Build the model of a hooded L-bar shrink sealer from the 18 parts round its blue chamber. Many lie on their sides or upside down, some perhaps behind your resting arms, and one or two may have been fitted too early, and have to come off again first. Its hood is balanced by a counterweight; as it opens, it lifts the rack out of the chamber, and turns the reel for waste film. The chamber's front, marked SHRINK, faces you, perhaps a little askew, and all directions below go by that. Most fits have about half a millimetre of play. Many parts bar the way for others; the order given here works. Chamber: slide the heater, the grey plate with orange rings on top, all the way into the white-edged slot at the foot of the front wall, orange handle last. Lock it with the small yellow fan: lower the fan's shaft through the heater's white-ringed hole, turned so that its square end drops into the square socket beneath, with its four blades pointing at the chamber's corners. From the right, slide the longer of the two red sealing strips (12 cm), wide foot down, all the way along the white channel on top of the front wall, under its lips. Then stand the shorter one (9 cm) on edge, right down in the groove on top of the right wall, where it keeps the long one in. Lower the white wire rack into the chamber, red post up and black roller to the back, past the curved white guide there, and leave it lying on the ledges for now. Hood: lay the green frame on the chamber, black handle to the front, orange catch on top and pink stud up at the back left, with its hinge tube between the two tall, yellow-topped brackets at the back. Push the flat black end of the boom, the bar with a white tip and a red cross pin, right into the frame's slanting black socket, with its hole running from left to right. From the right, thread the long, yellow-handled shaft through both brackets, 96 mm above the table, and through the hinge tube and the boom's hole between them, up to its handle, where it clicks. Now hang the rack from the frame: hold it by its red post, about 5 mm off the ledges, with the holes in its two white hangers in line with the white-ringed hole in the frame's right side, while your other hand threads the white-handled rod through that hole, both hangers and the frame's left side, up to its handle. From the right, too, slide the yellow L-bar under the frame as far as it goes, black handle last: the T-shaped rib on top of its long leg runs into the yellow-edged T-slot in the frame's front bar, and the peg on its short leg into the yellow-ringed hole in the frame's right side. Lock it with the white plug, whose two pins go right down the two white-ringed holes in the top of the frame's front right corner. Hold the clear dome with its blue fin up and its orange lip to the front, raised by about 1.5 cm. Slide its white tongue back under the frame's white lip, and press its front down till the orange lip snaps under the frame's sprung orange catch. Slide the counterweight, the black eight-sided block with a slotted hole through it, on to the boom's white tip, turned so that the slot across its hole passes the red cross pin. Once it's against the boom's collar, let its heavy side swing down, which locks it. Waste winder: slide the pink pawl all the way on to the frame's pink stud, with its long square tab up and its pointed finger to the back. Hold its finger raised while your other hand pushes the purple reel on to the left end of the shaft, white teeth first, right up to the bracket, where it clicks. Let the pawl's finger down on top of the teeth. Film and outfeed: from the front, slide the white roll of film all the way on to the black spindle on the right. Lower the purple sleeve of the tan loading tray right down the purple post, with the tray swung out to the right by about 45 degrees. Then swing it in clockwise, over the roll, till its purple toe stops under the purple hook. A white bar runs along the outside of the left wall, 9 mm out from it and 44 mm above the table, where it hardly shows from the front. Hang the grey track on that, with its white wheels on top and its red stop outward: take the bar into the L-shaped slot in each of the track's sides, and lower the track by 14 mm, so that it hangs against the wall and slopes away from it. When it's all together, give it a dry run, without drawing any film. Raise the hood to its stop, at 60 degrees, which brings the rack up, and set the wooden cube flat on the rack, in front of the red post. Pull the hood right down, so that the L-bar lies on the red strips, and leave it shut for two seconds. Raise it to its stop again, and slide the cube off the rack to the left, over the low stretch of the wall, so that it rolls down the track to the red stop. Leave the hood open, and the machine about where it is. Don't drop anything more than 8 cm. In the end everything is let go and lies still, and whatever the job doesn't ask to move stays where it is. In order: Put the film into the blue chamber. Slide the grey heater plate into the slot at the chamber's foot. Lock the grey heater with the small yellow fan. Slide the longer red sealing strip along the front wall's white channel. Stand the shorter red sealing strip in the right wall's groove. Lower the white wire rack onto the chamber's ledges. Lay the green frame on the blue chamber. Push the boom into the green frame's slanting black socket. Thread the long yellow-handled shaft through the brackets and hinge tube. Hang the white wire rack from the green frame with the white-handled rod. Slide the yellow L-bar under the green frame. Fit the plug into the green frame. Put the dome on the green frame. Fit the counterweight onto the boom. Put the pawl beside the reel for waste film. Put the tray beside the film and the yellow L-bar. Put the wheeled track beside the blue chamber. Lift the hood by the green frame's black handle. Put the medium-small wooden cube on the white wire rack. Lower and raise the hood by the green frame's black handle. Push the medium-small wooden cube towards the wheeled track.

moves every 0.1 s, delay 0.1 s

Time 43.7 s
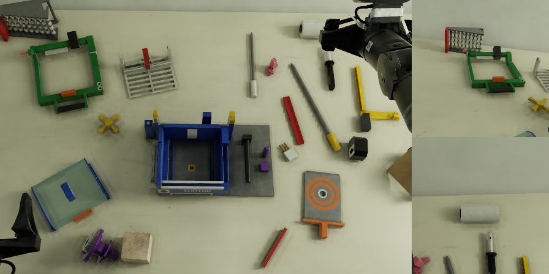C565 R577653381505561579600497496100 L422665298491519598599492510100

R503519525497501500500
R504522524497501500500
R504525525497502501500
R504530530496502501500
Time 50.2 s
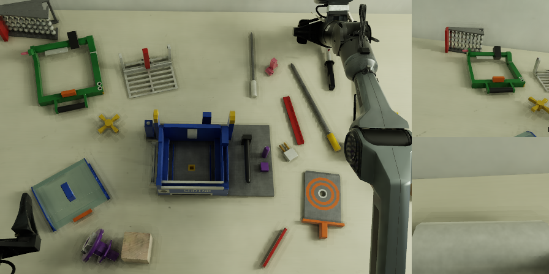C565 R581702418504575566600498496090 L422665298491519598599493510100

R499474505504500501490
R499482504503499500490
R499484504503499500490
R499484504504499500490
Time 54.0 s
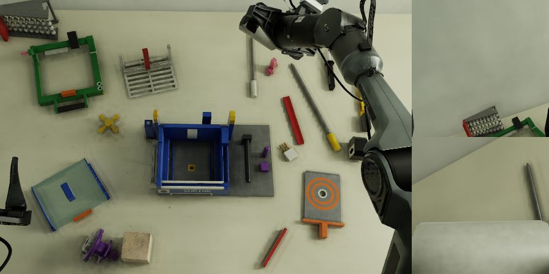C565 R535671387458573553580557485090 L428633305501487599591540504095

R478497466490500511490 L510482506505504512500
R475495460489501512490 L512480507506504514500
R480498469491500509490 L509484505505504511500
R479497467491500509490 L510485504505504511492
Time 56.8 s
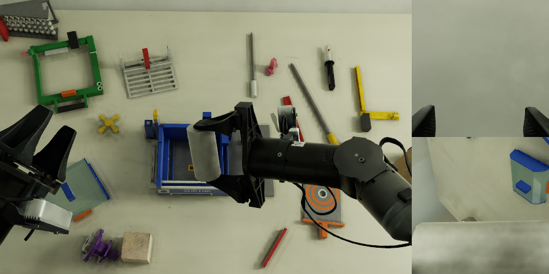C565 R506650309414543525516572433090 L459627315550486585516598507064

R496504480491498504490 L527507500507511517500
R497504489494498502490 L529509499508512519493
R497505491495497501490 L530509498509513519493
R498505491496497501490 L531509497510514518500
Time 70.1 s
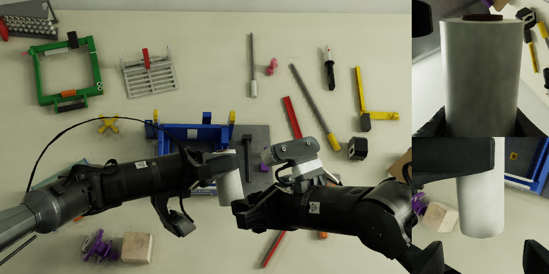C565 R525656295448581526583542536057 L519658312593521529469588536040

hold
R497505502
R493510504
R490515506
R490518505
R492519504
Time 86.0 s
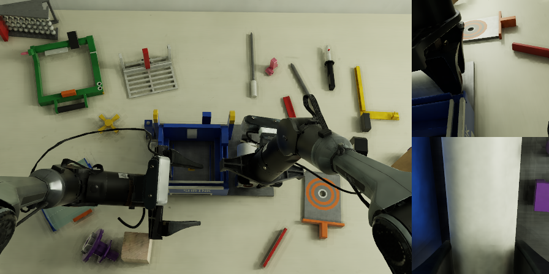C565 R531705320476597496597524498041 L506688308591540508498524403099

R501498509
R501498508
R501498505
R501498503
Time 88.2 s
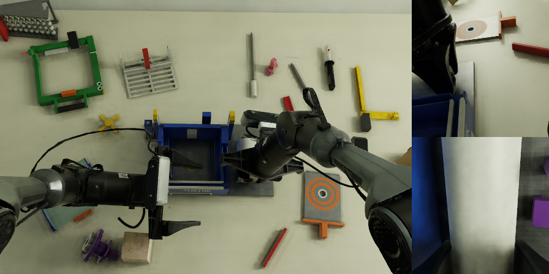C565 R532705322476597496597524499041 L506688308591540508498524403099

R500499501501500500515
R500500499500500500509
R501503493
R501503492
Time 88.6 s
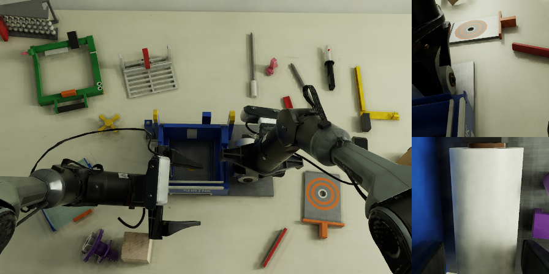C565 R531704324476597499597524500055 L506688308591540508498524403099

R501503492
R501503493
R501502494
R501501495
R500501497
hold
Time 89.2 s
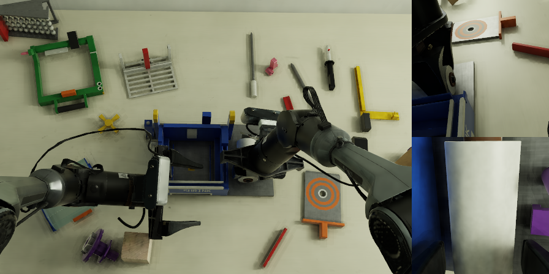C565 R532705323476597498597524500055 L506688308591540508498524403099

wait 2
R501494499
R503488499
R509477497499500499500
R515468496
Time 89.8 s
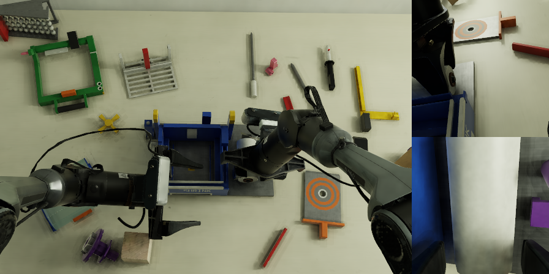C565 R532702322476597497597524499055 L506688308591540508498524403099

R525471491500501496500
R533478487501502494500
R533487486501502494500
R536495480500503493492
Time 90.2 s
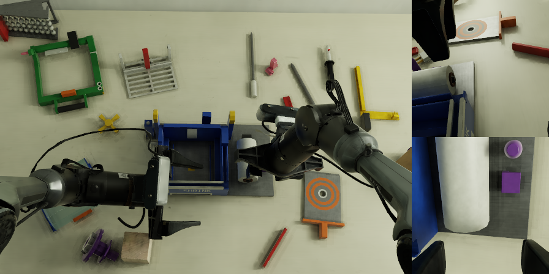C565 R542693317480598498598520497054 L506688308591540508498524403099

R538498478500503492492
R539499476500503492495
R539500475500503492490
R538502473500503492490
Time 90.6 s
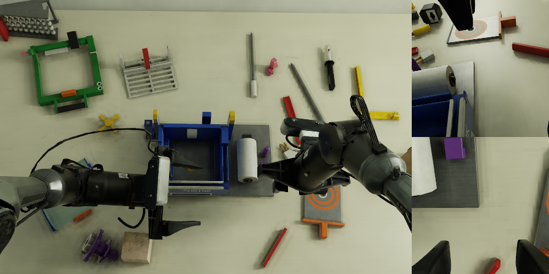C565 R552692310487599498599513494043 L506688308591540508498524403099

R536502475500503492495
R526502482500502494500
R522502485501501494494
R519502486501501495494
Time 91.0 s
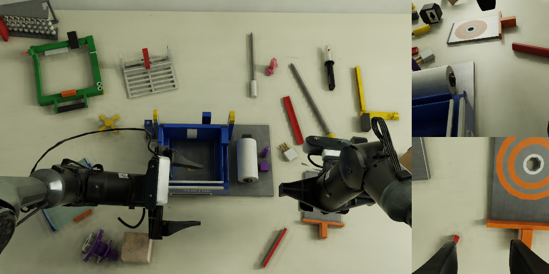C565 R561693302493600498599507491036 L506688308591540508498524403099

R518502487500502495500
R516502490500502496500
R513502492500501497500
R511501493
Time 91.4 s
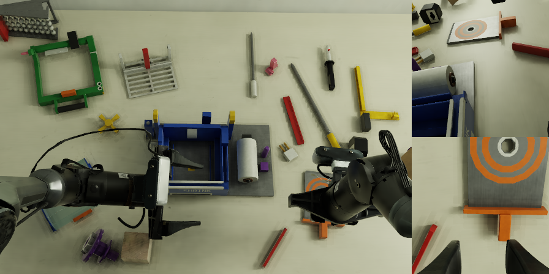C565 R565693298497600499599503489033 L506688308591540508498524403099

R510501493500500497500
R510501494
R510501494
R510501494500501497500
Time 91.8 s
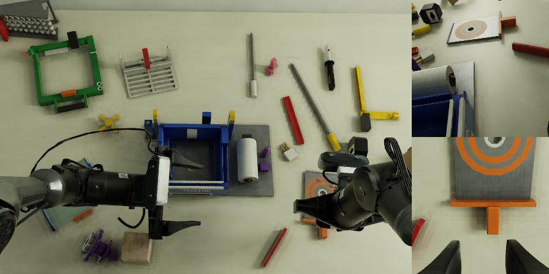C565 R568693295498600499599501489033 L506688308591540508498524403099

R507501496
R505501498
R503501499
R503500500
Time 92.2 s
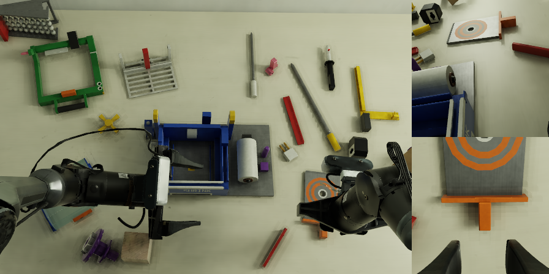C565 R569694295500600499599500488033 L506688308591540508498524403099

R503500500
hold
hold
R501508500
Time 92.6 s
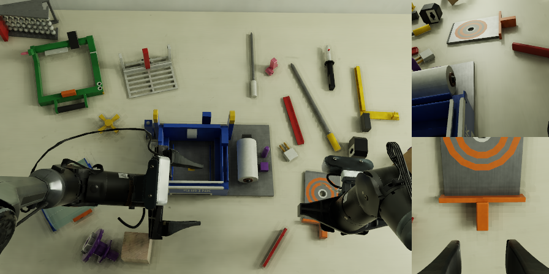C565 R569694295500600499599499488033 L506688308591540508498524403099

R501516501
R501527501
R501534504
R500532505
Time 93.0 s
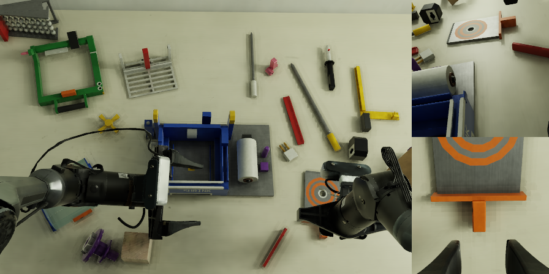C565 R570700293501600497599499488033 L506688308591540508498524403099

R500527505
R500521505
R500518504
R499512504501499500485
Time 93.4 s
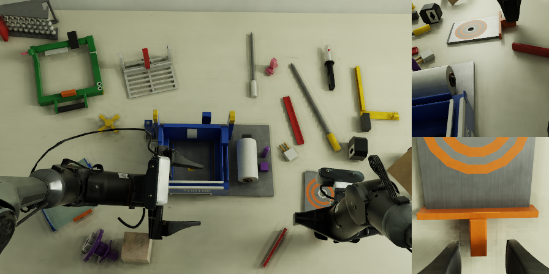C565 R570707294501600498599499488033 L506688308591540508498524403099

R499507504501499500486
R499504503501499500493
R499503502
R499503502
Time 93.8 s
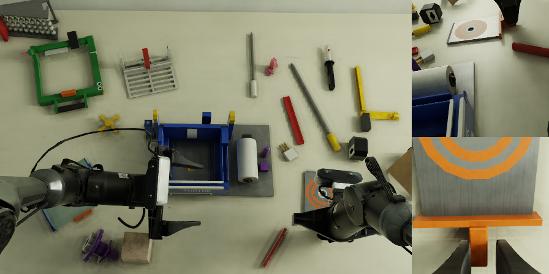C565 R570708294501600498599499488019 L506688308591540508498524403099

R499502502
R499502501500499500490
R500501500500499500490
R500500500500499500495
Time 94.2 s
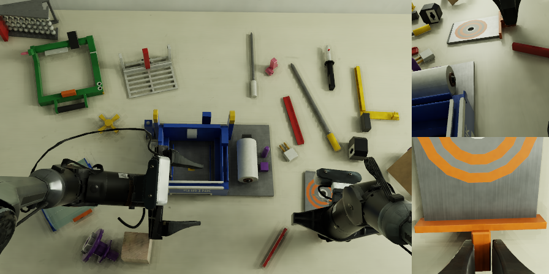C565 R570709294501600498599499488012 L506688308591540508498524403099

hold
hold
hold
R500500500500500500488
R500500500500500500488
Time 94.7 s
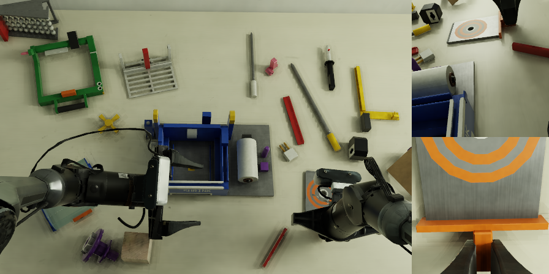C565 R570709294501600498599499488012 L506688308591540508498524403099

R500500500500500500489
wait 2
R500490500
R500481500
R500469501
R499459503
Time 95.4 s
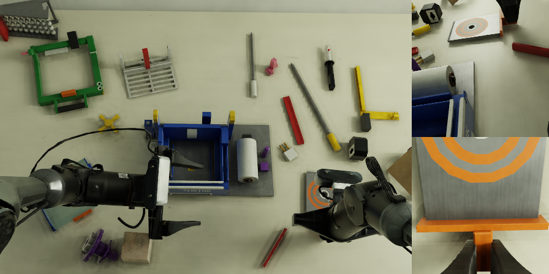C565 R570706293501600497599498489012 L506688308591540508498524403099

R499468504
R499480504
R499490503
R499492504
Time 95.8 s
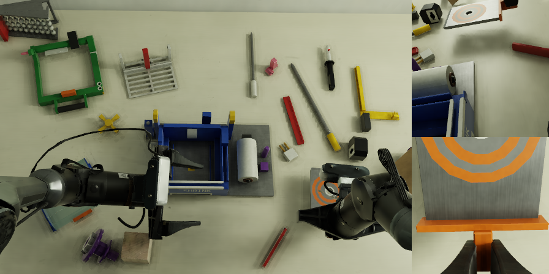C565 R570700293501600496599498489012 L506688308591540508498524403099

R499492506
R499492506
R499494505
R499496503
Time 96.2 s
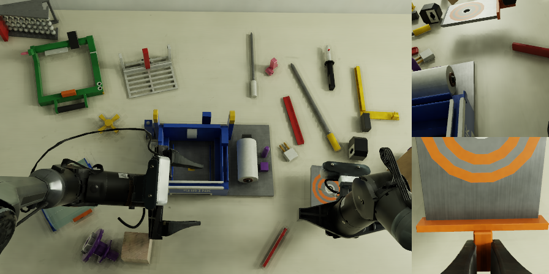C565 R570698294501600498599499489012 L506688308591540508498524403099

R499498501
hold
hold
hold
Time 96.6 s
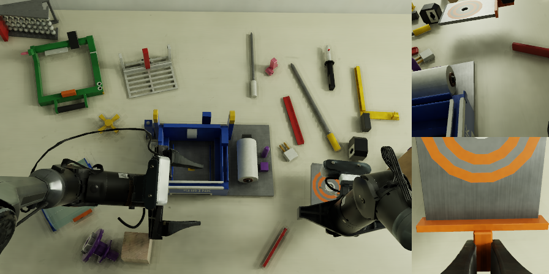C565 R570698294501600499599499489012 L506688308591540508498524403099

R492495508504500502490 L498498508503497501500
R483489516508500504490 L495496516505494502500
R475482522512500506490 L491494524508490503500
R470478524513501507490 L488490528509488503500
R467475525515501509490 L485489531510487503500
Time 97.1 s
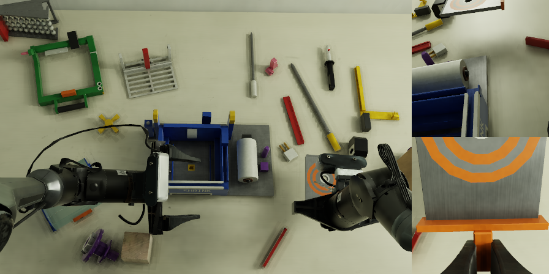C565 R565693299498600507600503491012 L504687313589542518505530405099

R474482520512502507490 L488492522507491502500
R474480518512501508490 L486492522507490502500
R471476517513500509490 L484490524508489503500
R467471519515499510490 L480488527509487504500
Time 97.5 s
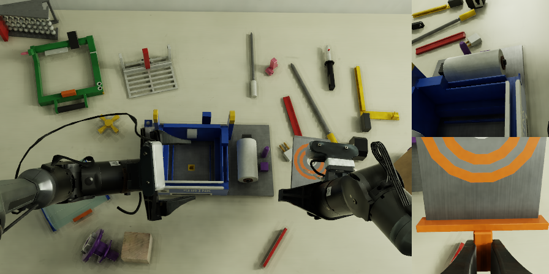C565 R555686305490597521599512493012 L500684322584542533516540410099

R465467518516498511490 L476489528508485505500
R466464516517497511490 L473489528507484505500
R469467513516497511490 L474491525506485505500
R470465509516495511490 L470491525506484506500
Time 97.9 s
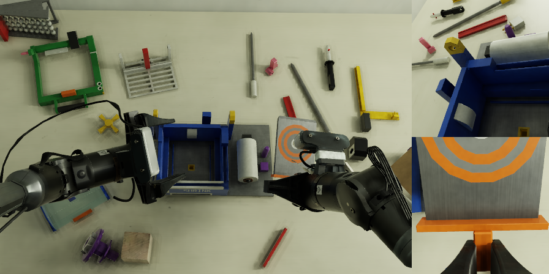C565 R545676308479591535597522499012 L492680332575543550527549417099

R470463506517494511490 L467490525506483507500
R474467504516494509490 L470492521505485506500
R471476495511493507490 L468493518503485506500
R468485486506491506490 L466493516502485507500
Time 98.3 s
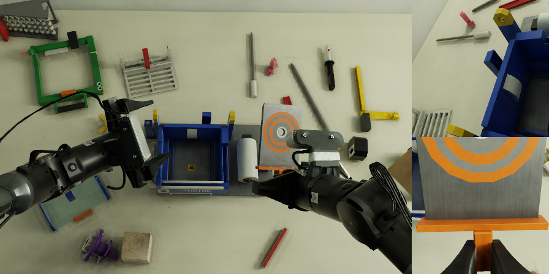C565 R537669307470585544595529510012 L483678339563544564537556426099

R468490482503491505490 L466493515501485507500
R470501479496494503490 L463495513500484507500
R472511477489497501490 L459495512499483507500
R477515480487498499490 L463495509499485506500
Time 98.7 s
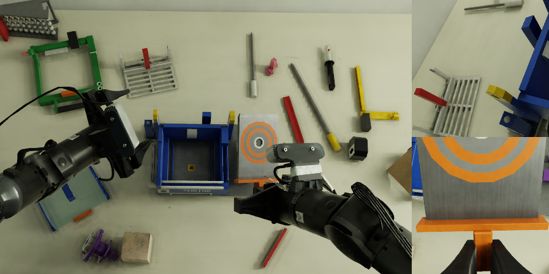C565 R529668301465585539594532515012 L473676344549548573543559432099

R479521477484500496490 L461498505497484506500
R479524474481501495490 L458499502495483507500
R483520479485502496490 L465500500495486505500
R483522477484502495490 L464503495492486504500
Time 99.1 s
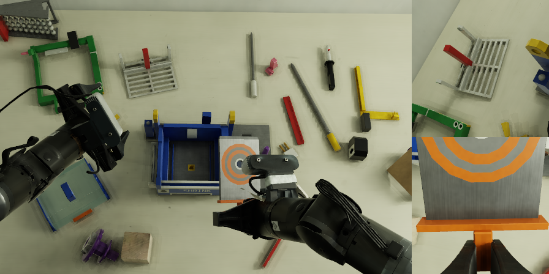C565 R523675293469593522595529510012 L460676345532554578550560438099

R481524474482503493490 L462503491490485503500
R485519479486503494490 L469502491492488502500
R485521476485503492490 L472505486491487502500
R490515484490502495490 L483503489494492501500
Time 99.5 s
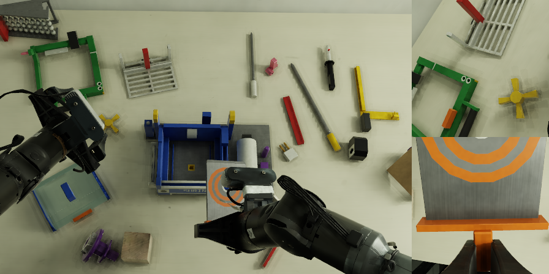C565 R519681286477597508597523503012 L450677343519562576557556440099

R493510491494502497490 L490503492496495501500
R497505496497502499490 L495501496
R498503499 L498500498
R498503499 L499499498
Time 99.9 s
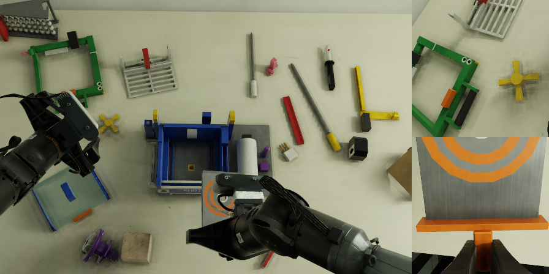C565 R517682284479598504598521501012 L448678341515565575560554441099

R498504499 L499499498
R499503499
R499502499
hold
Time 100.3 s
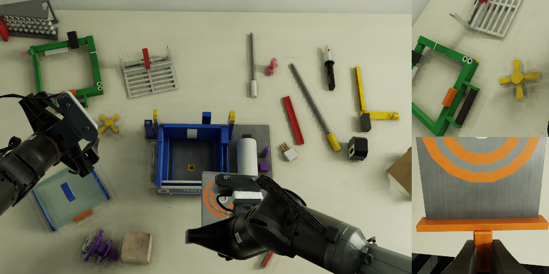C565 R517683283480598503598520500012 L448678341515565575560554441099

R495506493497500497490 L494502494497496500500
R495506494497500498490 L494502494497496499500
R497504495497500498490 L495502496498497500500
R500501498 L498501499
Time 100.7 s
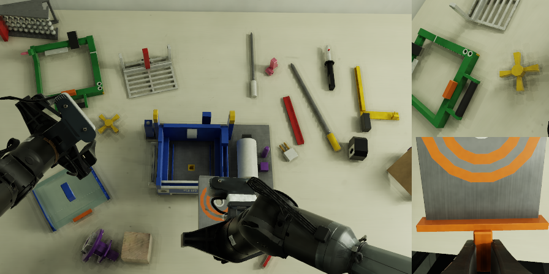C565 R516685282481598500598519500012 L446678340512566574561554442099

hold
hold
R497508493497501496490 L497502493496496498500
R496508493497501496490 L497502493495498497500
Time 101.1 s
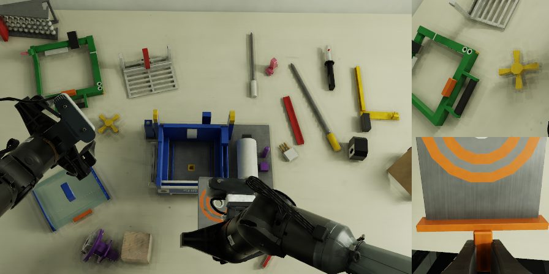C565 R515685281482598499598518500012 L445678339512567574562553442099

R493514487494502493490 L493503489493496497500
R495510491496502495490 L496503490493499495500
R493514487494502493490 L494503486490499493500
R491518483492503491490 L492502483488498492500
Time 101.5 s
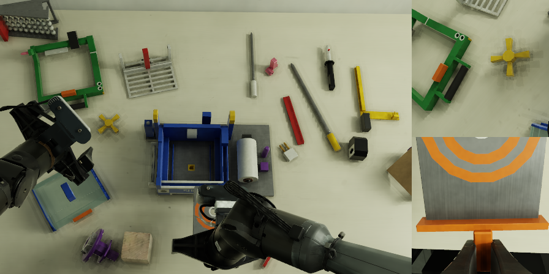C565 R513689278488599495599512497012 L444680335512573568566545440099

R485526488496501491490 L498500480488498490500
R481532495501499491490 L503498479489498489500
R478534503506498492490 L505497479490499489500
R484524506506498495490 L504497486493499492500
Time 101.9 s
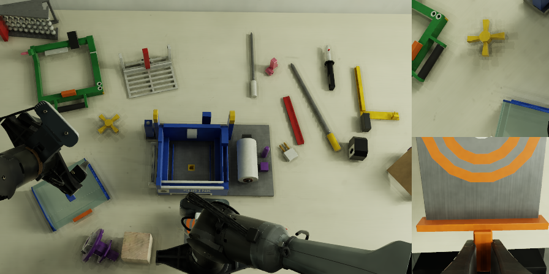C565 R507700275501600492600499497012 L443681326520580556572526436099

R487522514507498499490 L510494483493501489500
R490523520506498501490 L517491479492502484500
R493517517505498501490 L525485475492505480500
R496509512504499501490 L530481475493507477500
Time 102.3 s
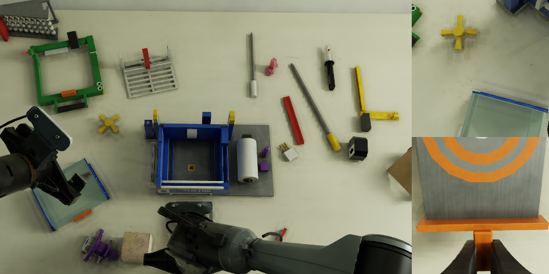C565 R504707278502600496600498500012 L449678319535580548574508434099

R499502508 L531478478496508478500
R499500506 L529477483499508480500
R500500505 L524480486500507484500
R500500505 L515487491500504490500
